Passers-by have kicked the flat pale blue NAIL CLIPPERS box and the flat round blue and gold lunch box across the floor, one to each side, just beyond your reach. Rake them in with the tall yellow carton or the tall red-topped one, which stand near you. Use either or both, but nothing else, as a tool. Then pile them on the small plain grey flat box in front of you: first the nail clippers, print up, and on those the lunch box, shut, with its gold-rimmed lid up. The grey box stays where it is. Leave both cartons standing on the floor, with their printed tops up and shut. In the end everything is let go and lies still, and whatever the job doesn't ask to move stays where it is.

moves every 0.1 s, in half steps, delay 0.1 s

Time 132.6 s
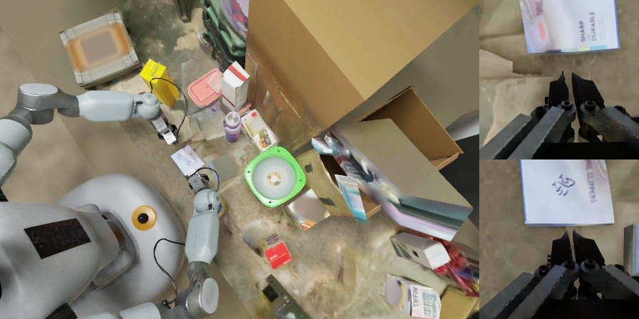C581 R447830285471584546585500553005e468717174 L425829320520593470416500446007e341704323

R494500501
R494500501
R496500500
hold
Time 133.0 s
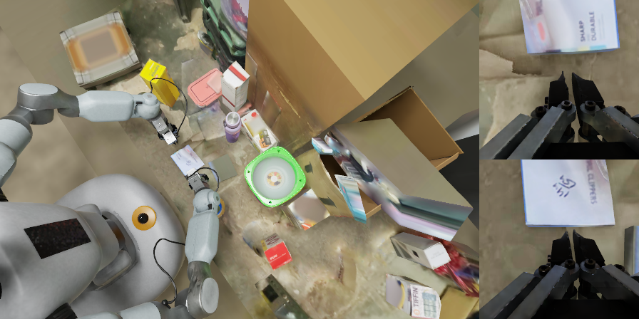C581 R447829286471584546584500554005e468717175 L425829320520593470416500446007e341704323

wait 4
R499514498 L503514494497500499500
R498528497501498502500 L506530490495498498500
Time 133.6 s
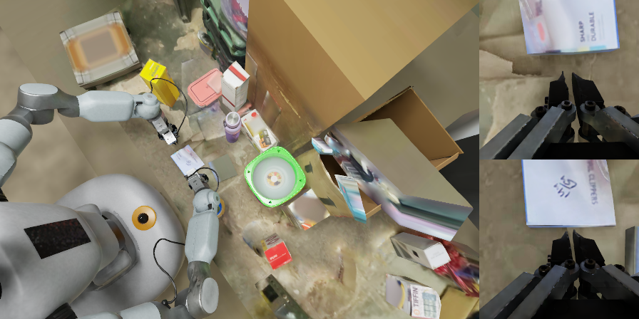C581 R446830286471584546584500554005e468717175 L425830320520593470416500446007e341705322

R500540496 L503540489496496497500
R503542496500498500500 L500542496
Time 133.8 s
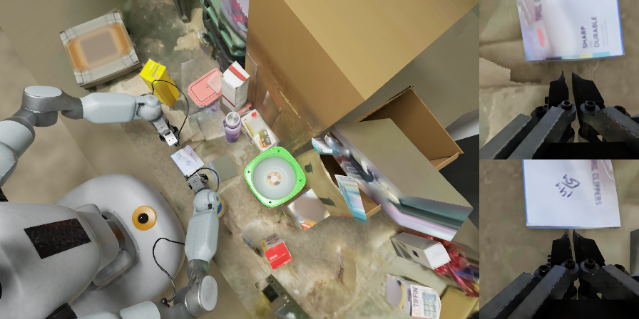C581 R446833286470583547584500555005e466718176 L426833318521592468416501446007e343706321

R500530500 L496532493
R500520500 L499518494
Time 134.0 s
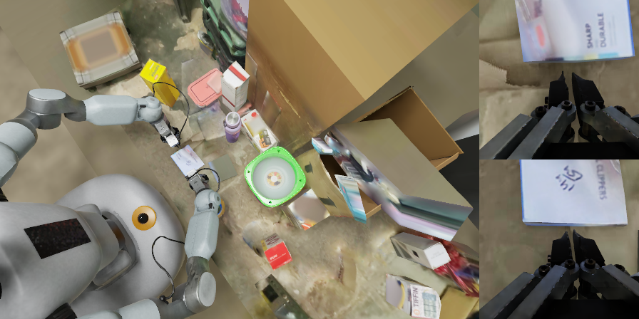C581 R446836286469583547583500555005e465719178 L427837317522592468416501445007e345708320

R492502514 L508504486
R482490526 L518496474
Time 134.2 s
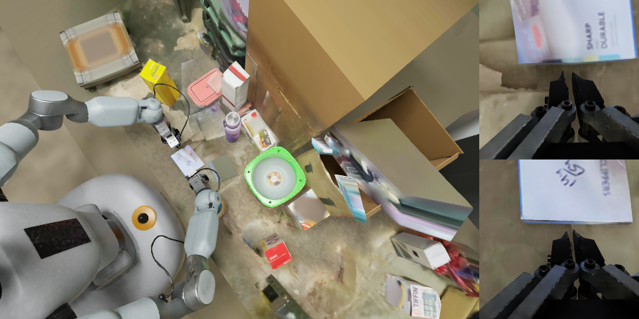C581 R445838286469583547583500555005e464719180 L427838317522592468417500445007e346709319

R480484530 L524492468
R480482530 L523492467
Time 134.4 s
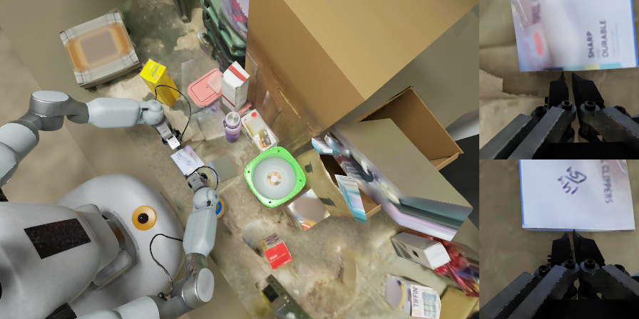C581 R444837287470584546583500555005e464719181 L428838316521593469417500444007e346709319

R482476529 L521488468
R481472527 L519482469494502497500
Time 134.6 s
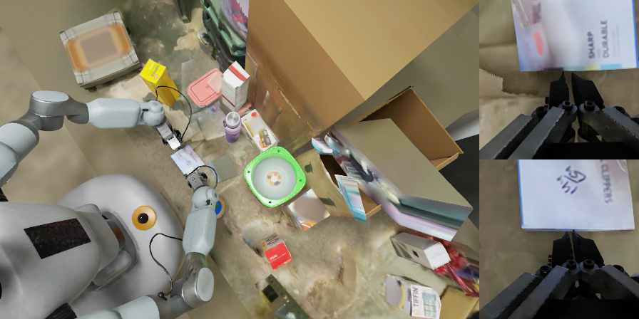C581 R444838287470585545584501555004e464719181 L428838316520593471417500444006e346709319

R481454527506498503500 L519464469493502495500
R483438528506500503500 L520450470494502494500
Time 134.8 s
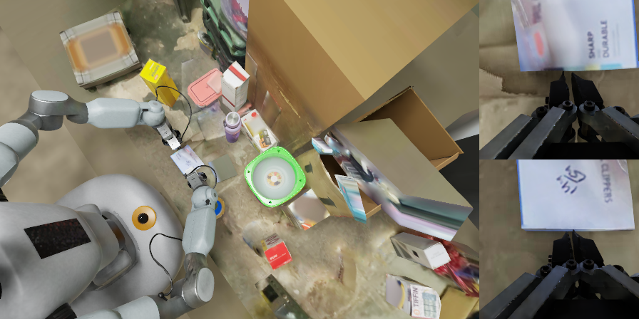C581 R444837287471585544584501555004e464719180 L427836315520593470417499444006e345708319

R507424521506502503500 L546438467494506494500
R529420516506504503500 L567434460494508494500
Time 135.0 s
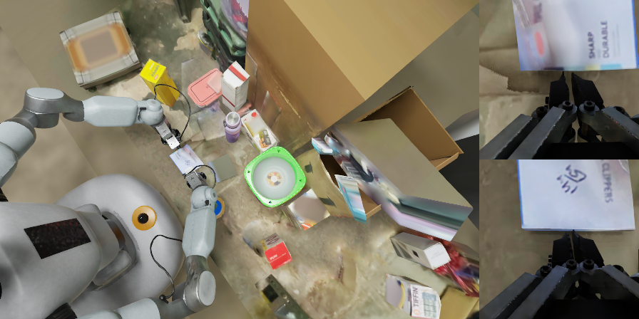C581 R444832287471585544584501554004e466718178 L428832315520593470417499444006e344707321

R567442508508508502500 L607454453494510494500
R583468501508508502500 L625480448495514496500
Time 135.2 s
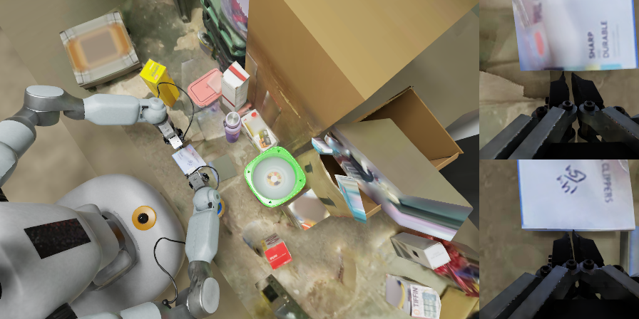C581 R450827285472585545585501552004e469716174 L434827314519593470416500446006e347706322

R594482495506510503500 L635494442495516496500
R592482501506512503500 L631496447494514497500e623524461
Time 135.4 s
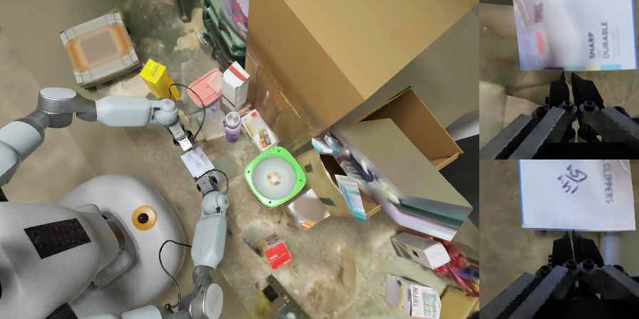C581 R460827282473585546587501549004e472714171 L446826312518593469414500449006e357708320

R594480504508512502500 L629496448494514497500e629516452
R594480504507510501500 L629496448494512497500
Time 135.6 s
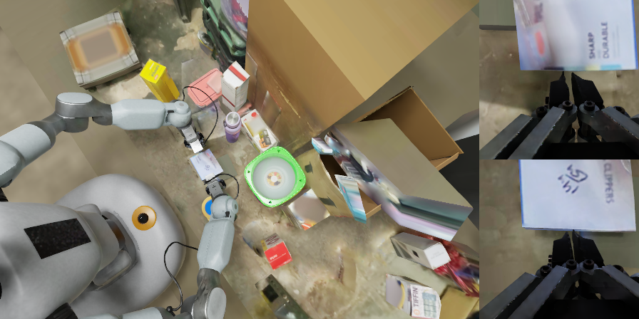C581 R470827279475585547589501545004e473712170 L458827309517593468411500454006e370710317

R570480514507508501500 L601494455494510497500
R544478521508506502500 L572496461495508498500
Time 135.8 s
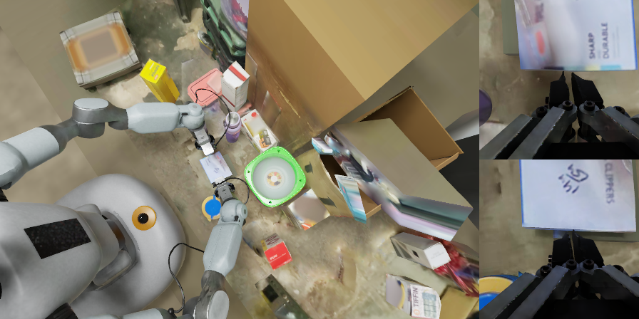C581 R480828276478585547591501541004e475711169 L469826307516593467410500457006e382710313

R510476534509502504500 L533500470496504500500
R499474535508500502500 L518496471
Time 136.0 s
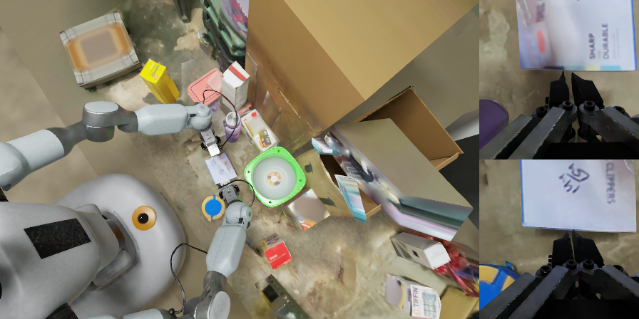C581 R484828274479585548592501540004e476711169 L474827306515593466409500458006e389709310

R491474537508498502500 L509496472496502497500
R491474537508498502500 L509496472495502496500
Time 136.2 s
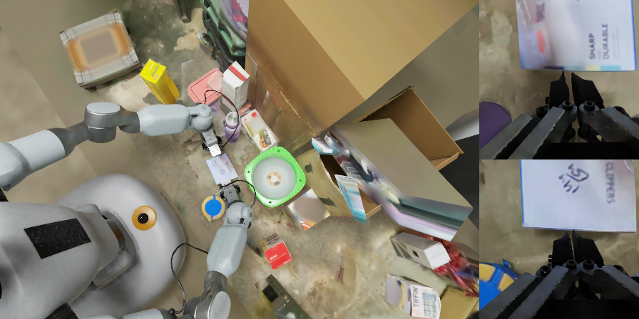C581 R485828274479585548592501539004e476710169 L475827306515593467409500458006e390708309

R491476537508498502500 L509494472494502497500
R490476535508498502500 L509494472495502498500
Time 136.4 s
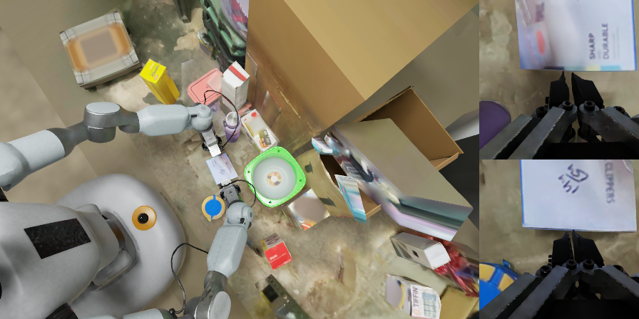C581 R485828274478585548592501540004e476710170 L475827306515593467409500458006e390709309

R490476535508498502500 L512492473495502498500
R490478535508500502500 L515492473495502496500
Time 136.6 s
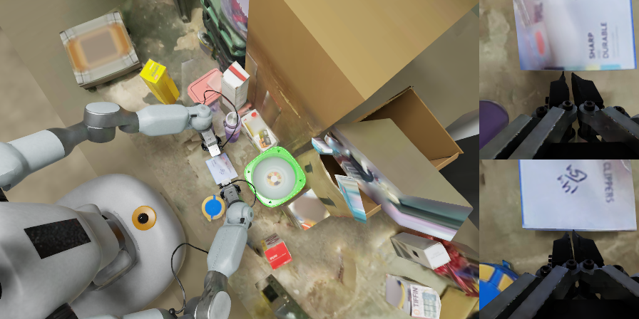C581 R485828275478585548592501540004e476710170 L474827306515593467409500458006e390709309

R489478534508500502500 L517492472495502496500
R489478534508498502500 L516492471495502496500
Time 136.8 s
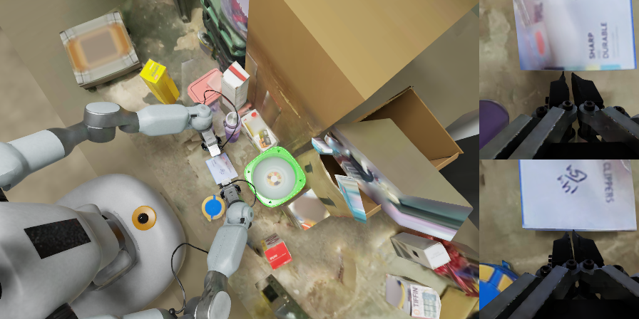C581 R485828275478585548592501540004e476710170 L474827306515593467409500458006e390709310

R486478533508498502500 L514492472494502497500
R486478533507498501500 L514492472494504497500
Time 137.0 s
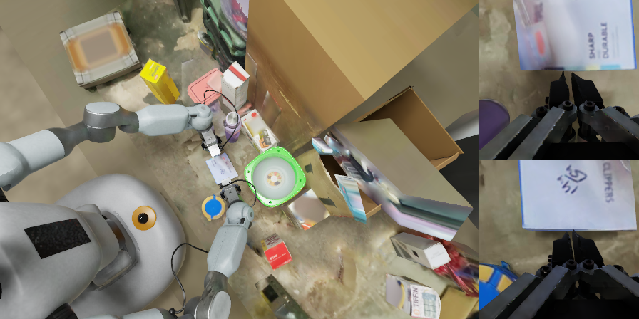C581 R485828275478585548592501540004e476710170 L474827306515593467409500458006e390709310

R486478533507498501500 L514492472495502498500
R487480530506498503500 L517492470
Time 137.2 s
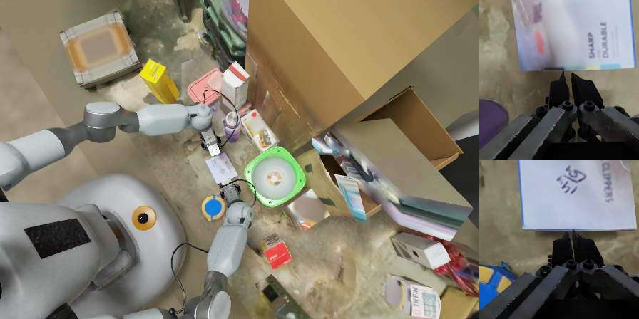C581 R485827275479585549592500540004e476710170 L474827306515593466409500458006e390709310

R489482529506498503500 L518492467495502496500
R490480531505500502500 L516492468495504496500
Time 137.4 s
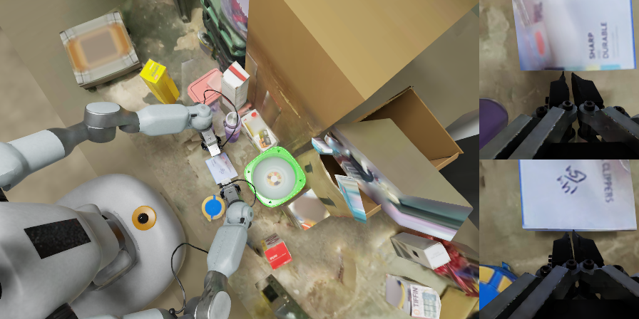C581 R485827275478585548592501540004e476710170 L474827306515593467409499458006e390709309

R488478532507500501500 L516492471495504496500
R486478533508498502500 L514492472495502496500
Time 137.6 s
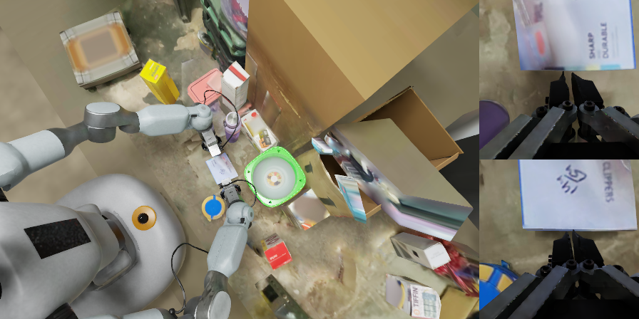C581 R485828275479585548592501539004e476710170 L474827306515593467409500458006e390709309

R485478534508498502500 L514492472495502496500
R486480533508498502500 L514492472494502497500
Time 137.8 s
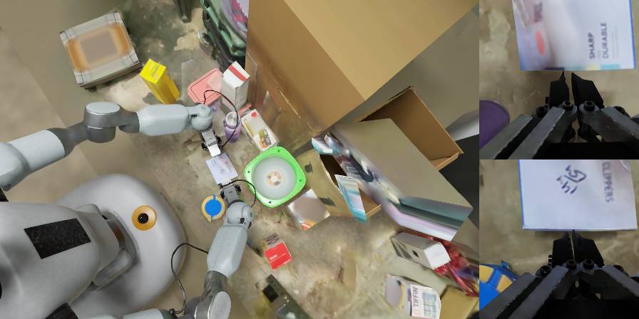C581 R485828275479585548592500539004e476710169 L474827306515593467409500458006e390709309

R486480533508498502500 L516492471494502497500
R486480533506498503500 L516492471495502498500
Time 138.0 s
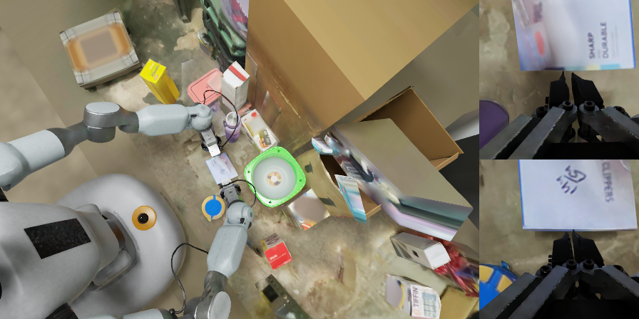C581 R485827275479585549592500540004e476710169 L474827306515593467409500458006e390709309

R487480530506498503500 L517490470495502496500
R488480532506498503500 L518490471495502496500
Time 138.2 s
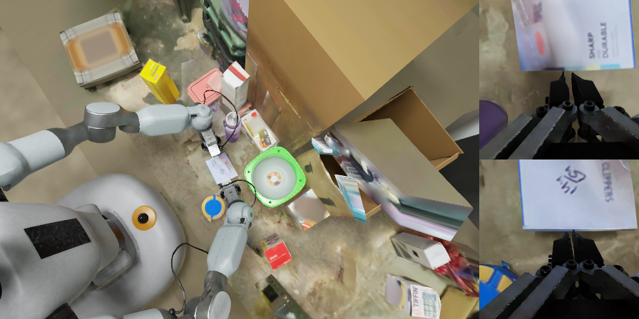C581 R485828275479585549592501540004e476710170 L474827306515593466409499458006e390709309

R488480532508498502500 L516492471495502496500
R488480532507500501500 L516492471495502496500
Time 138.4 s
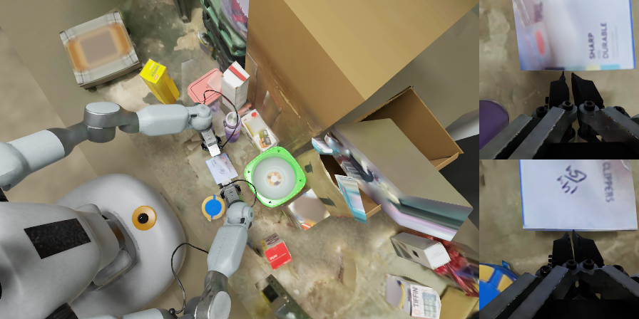C581 R485828275478585548592501540004e476710170 L474827306515593467409500458006e390709310

R488480532507500501500 L516492471495502496500
R485478531506498503500 L514492472495504498500
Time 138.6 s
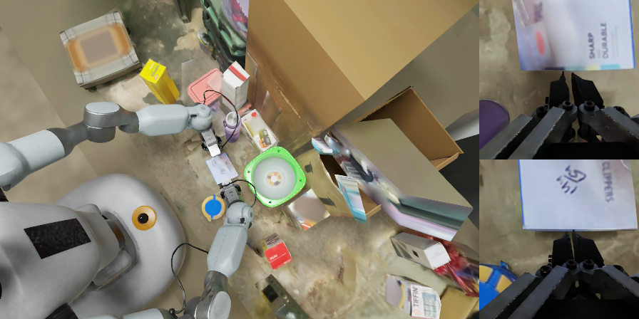C581 R485828275479585549592500539004e476710170 L474827306515593467409500458006e389709310

R486478533506498503500 L516492471495504498500
R489478534508498502500 L516492471495502496500
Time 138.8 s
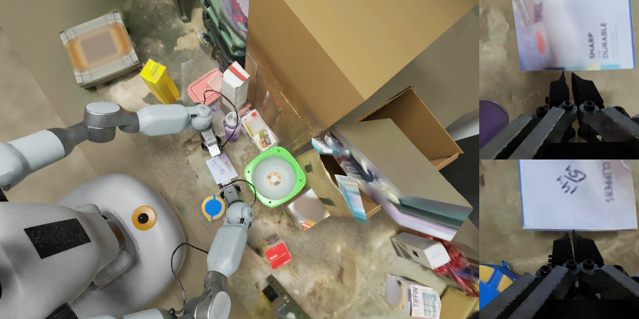C581 R485828275479585548592501540004e476710169 L474827306515593466409499458006e390709309

R489478534508498502500 L516492471495502496500
R486478533508498502500 L514492472495502496500
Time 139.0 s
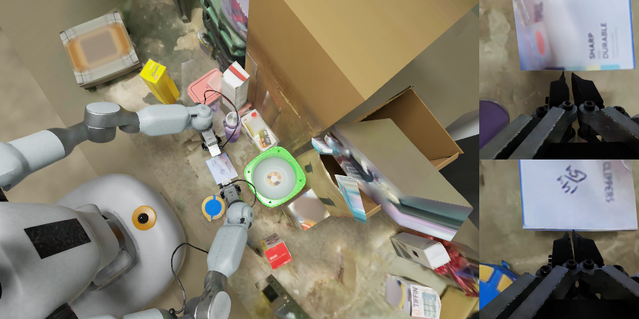C581 R485828275479585548592501540004e476710170 L474827306515593467409500458006e390709309

R486478533508498502500 L516492471495502496500
R486478533508498502500 L516492471494502497500
